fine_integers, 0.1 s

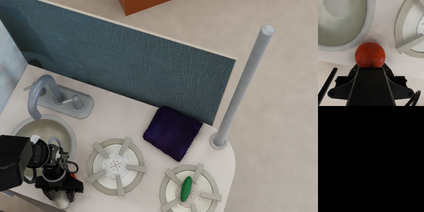R 189 37 26, -26 -4 -96, 18 -98 -1, 36. Camera 100 -204 886, 37 11 -92, 28 -96 0
18871,3722,2551,30831,2879,-4123,3632

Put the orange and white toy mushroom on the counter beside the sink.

19274,3776,2643,30850,2842,-3893,3836
